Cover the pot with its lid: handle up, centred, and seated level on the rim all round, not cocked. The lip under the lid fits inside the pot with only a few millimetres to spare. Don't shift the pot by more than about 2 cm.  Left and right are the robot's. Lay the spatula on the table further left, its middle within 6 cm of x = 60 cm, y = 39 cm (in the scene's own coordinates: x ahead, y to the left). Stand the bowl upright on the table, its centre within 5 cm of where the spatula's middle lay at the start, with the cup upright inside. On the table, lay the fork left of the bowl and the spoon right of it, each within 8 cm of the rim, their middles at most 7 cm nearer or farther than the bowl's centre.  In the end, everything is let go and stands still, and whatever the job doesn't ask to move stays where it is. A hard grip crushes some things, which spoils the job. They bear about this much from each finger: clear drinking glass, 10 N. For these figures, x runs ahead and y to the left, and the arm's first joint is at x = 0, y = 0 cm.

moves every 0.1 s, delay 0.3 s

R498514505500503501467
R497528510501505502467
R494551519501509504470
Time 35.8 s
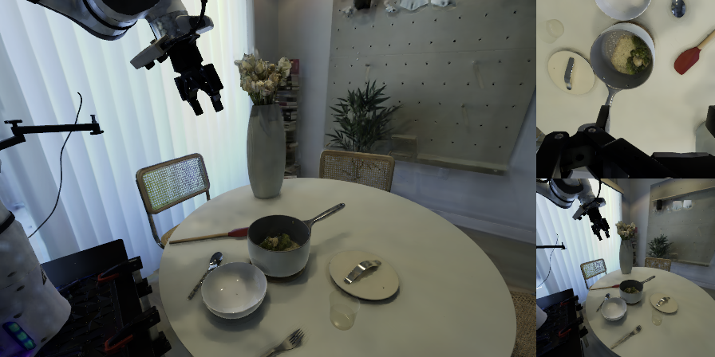C523 R463530418530595503428521566083e359457329

R492569527502512506481
R491581532502514507490
R491586534503516507500
R492587534503516507500
R493586534503517507500
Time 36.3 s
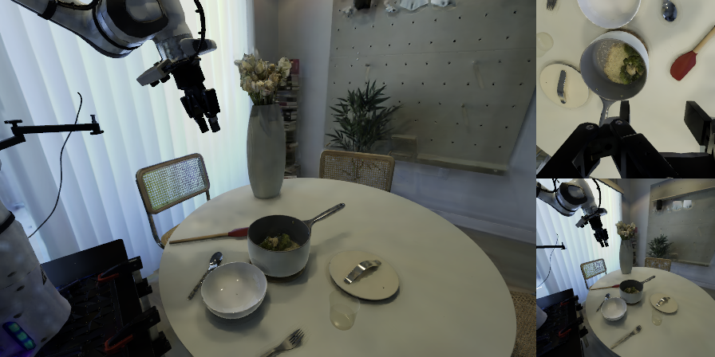C523 R460544422527596501433518572050e364456334

R494585533503516507500
R495585534503516507500
R495584535502516507500
R496584537502516507500
R496584539503516507500
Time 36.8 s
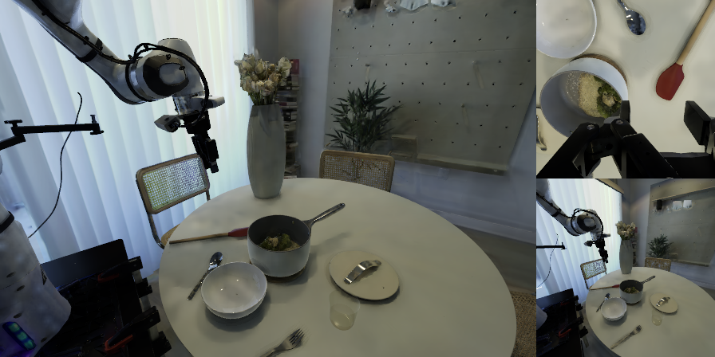C523 R455576434517599499447510584050e382455350

R496586541503517507500
R495586541503517508500
R496586539502517507500
R499578533502514506500
R501570528501511504500
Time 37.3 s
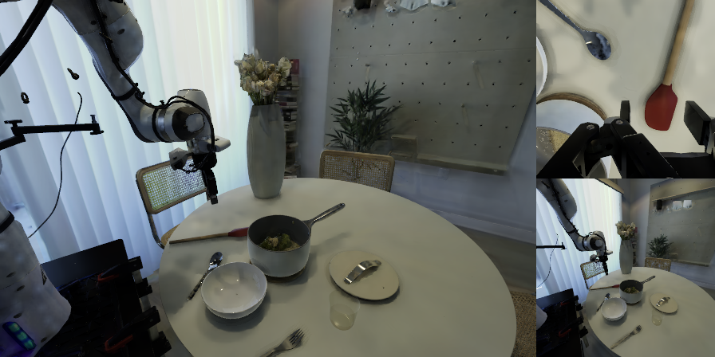C523 R451607444507600499464504593050e404464368

R504557521501507502500
R505545516501504500500
R506534511
R506526508
R506516506
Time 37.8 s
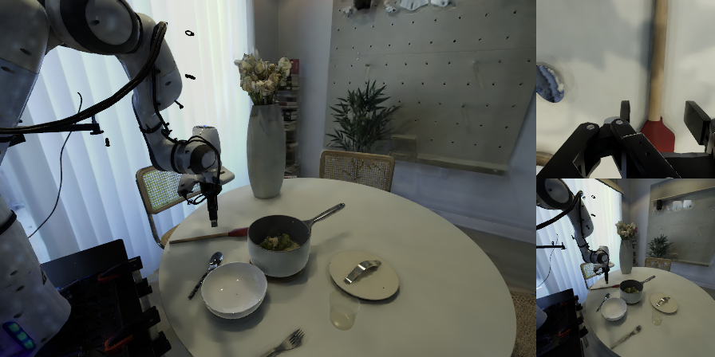C523 R448634453498600499478500598050e419480383

R505508505
R505502504
R504500503
R504499502
R502500501
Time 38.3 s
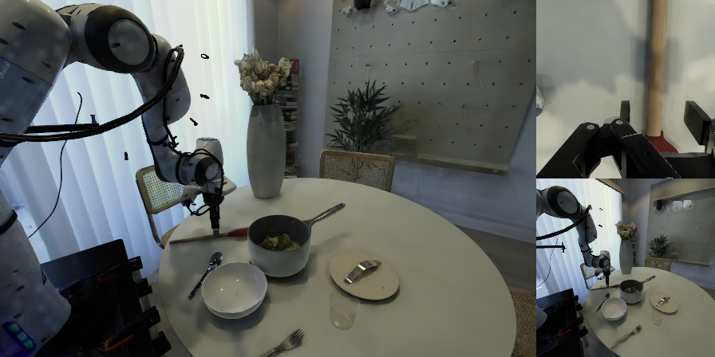C523 R448642454497600500479500598050e422487388

hold
hold
hold
hold
hold
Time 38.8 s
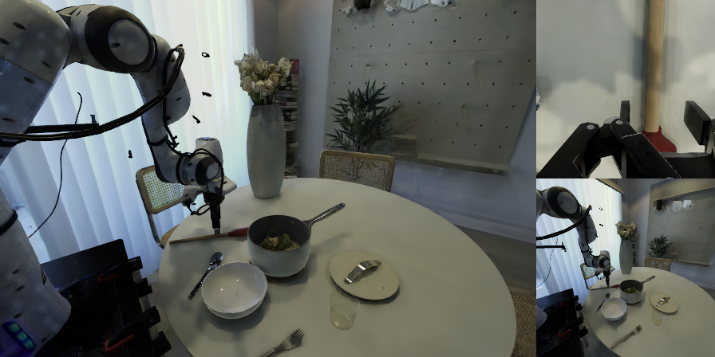C523 R449642455499600500480500598050e421487389

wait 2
R500507498
R500514497500498500500
R500518497
R500520498
R500518500
R501515502
R502510503
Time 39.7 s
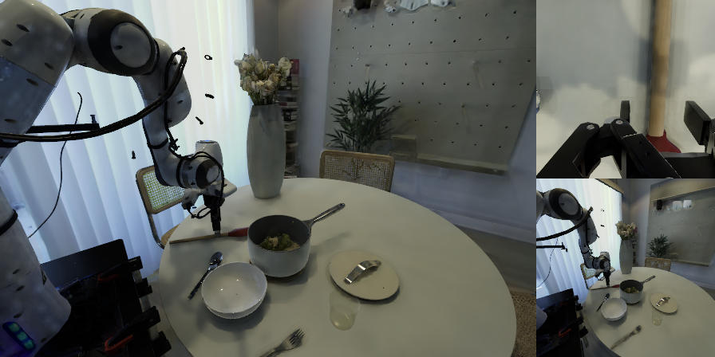C523 R450644454500600500479500598050e422489390

R502506504
R502503503
R501502503
R501501502500500500460
R501501502500500500460
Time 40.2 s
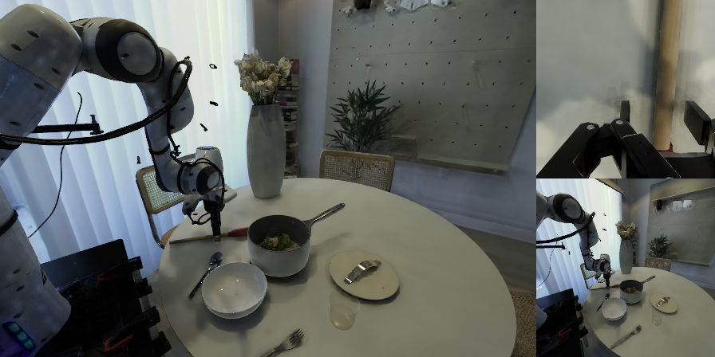C523 R449649454499600500478500598050e423492392

R501501501500500500460
R501502501500500500463
R500501500500500500473
R500501500500500500482
R500501500499500500483
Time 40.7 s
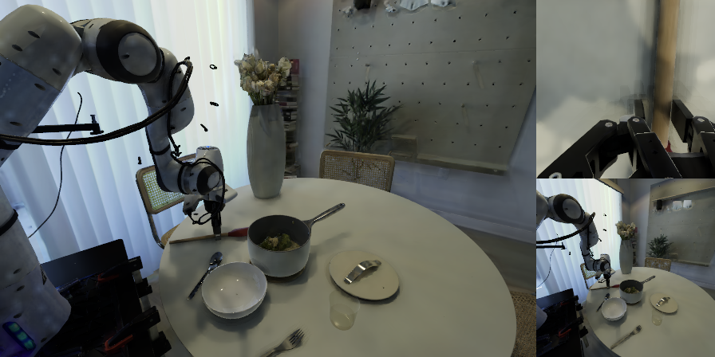C523 R450649454499600500478500598022e423492392

R500501500500500500483
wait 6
R499497499
R499493499
R499488499
R499484499
R499472499
R499461499
R498463498
R495470494
R492478491
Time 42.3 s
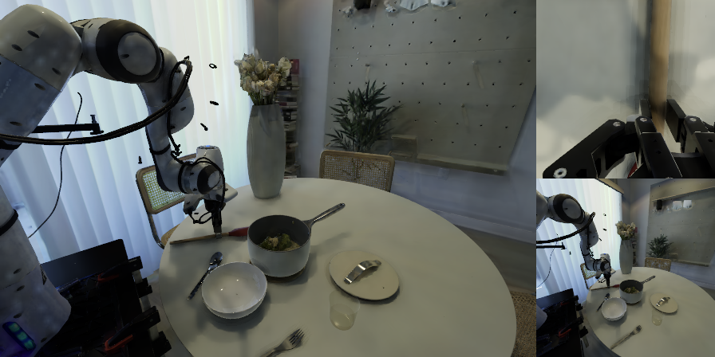C523 R450648455500600501478499598017e423492392

R491484490498500502490
R491487490498500502490
R492487491498500502490
R494487493
R496489495
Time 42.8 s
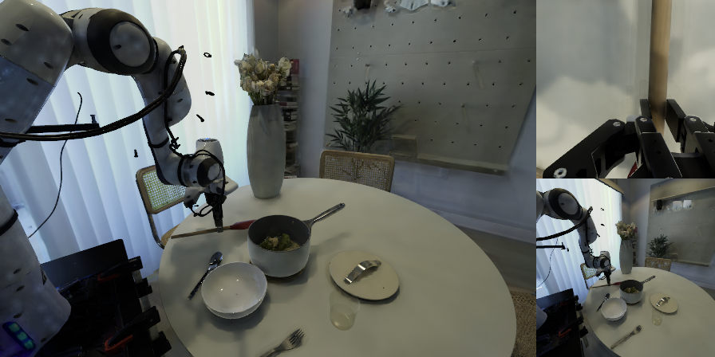C523 R452643457502600502478499598016e421488390

R498493497
R500498498
hold
R501503501
R501503502
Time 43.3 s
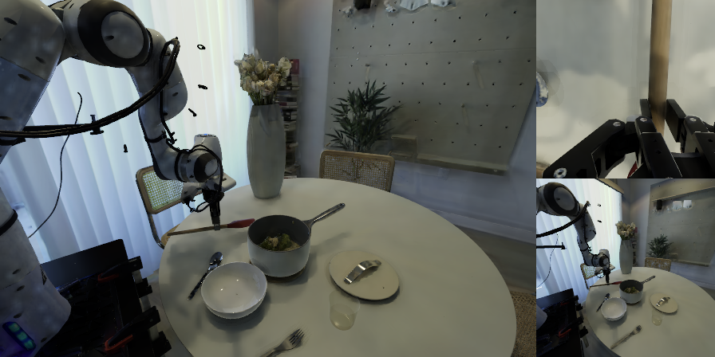C523 R449639454500600500479500598016e420485388

R501503503
R501503503
R501503503
R501503503
R501503503
R501503503
R501503503
R501502503
R501501503
R501500502
hold
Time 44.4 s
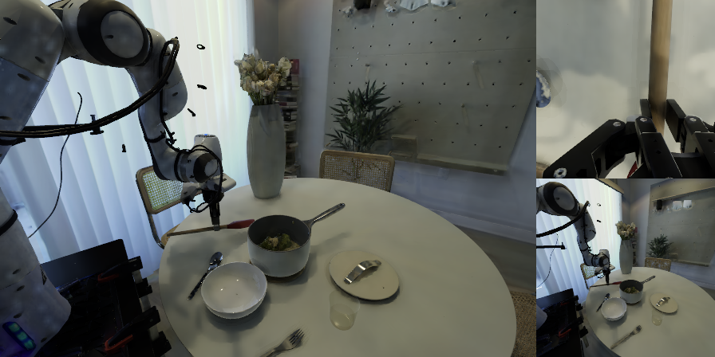C523 R449639454500600500478500598016e420485387

hold
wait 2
R498500515500498500490
R497499530500495500490
R496499555500491500490
R495500572499488500490
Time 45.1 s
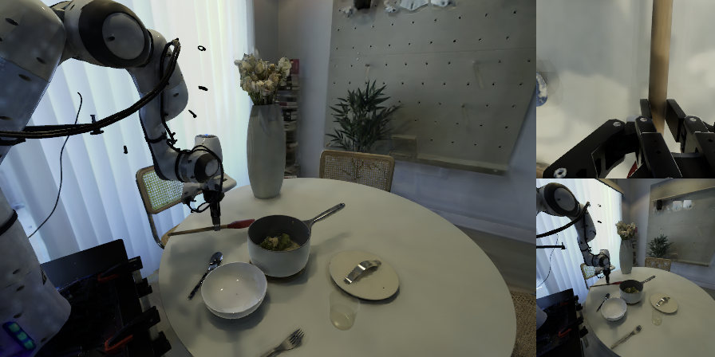C523 R450639455500600500478500598016e420486388

R495502584499487501490
R496504589498486501490
R498506590498486501490
R501507590498486500490
R503508581499488500490
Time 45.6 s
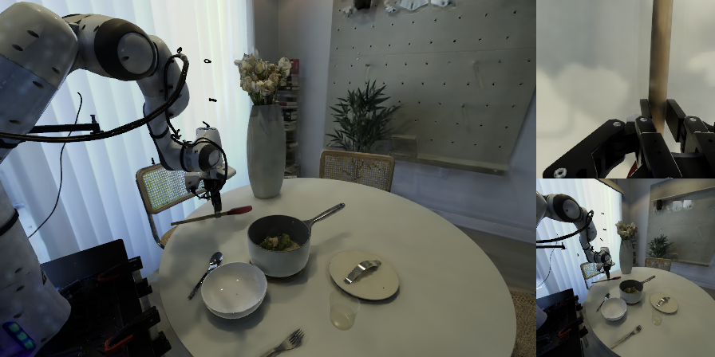C523 R447637473500600501467499595016e419490394

R504509573499489500490
R506512557499492500490
R507514546499494500490
R508520531499496500490
R508523519
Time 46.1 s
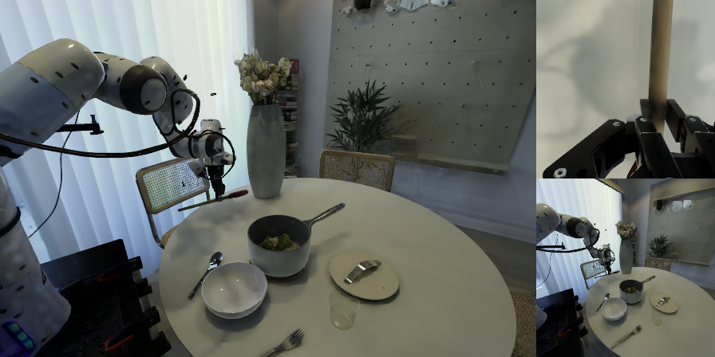C523 R442637507500600501449499586016e416509407

R508524510
R508522504
R508517501
R507514500
R506511500
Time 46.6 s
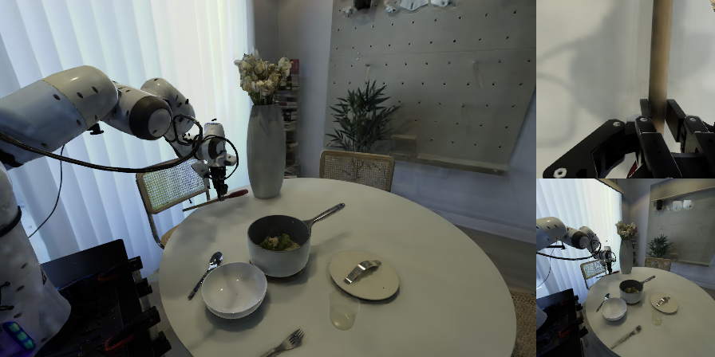C523 R442643517500600501445499584016e414524412

R505511500
R505508499
R505505498
R506502498498501499522
R506500497498501499522
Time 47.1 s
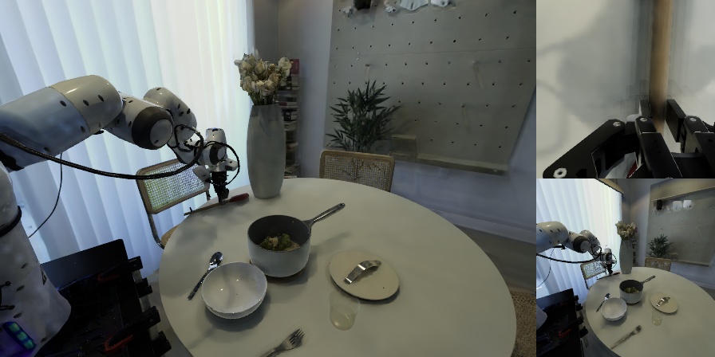C523 R442648517499600501445498584016e414529413

R506500497498501499521
R506500496498501499513
R505501497
R504502497
R503502498
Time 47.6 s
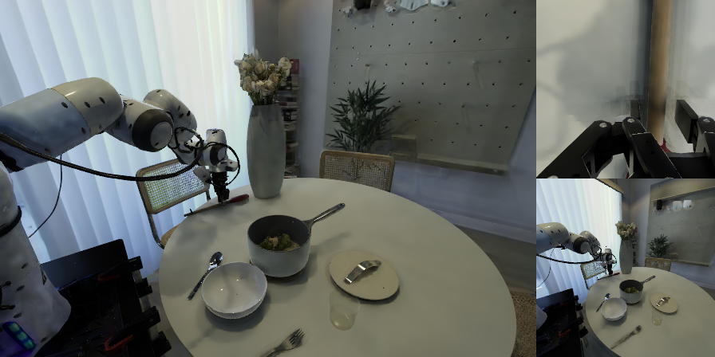C523 R443649517499600501445499584036e414531413

R501501499
hold
hold
hold
hold
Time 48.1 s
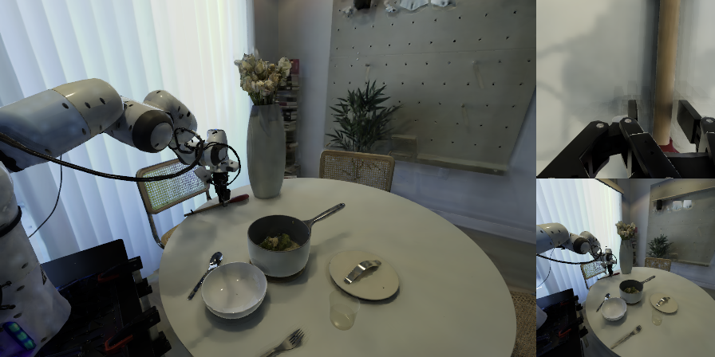C523 R444649517500600500446500584038e414531413

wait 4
R500485499
R500470499
R500450497
R499435493
R498438478498499500500
R498447464496499500500
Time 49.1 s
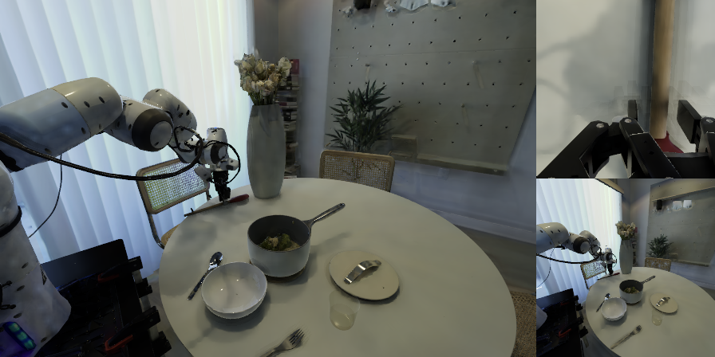C523 R444646518500600500446500584038e413529413

R499466439494499499508
R499480420492499498508
R501489404491498496505
R502491397492497495500
R502491394493497494500
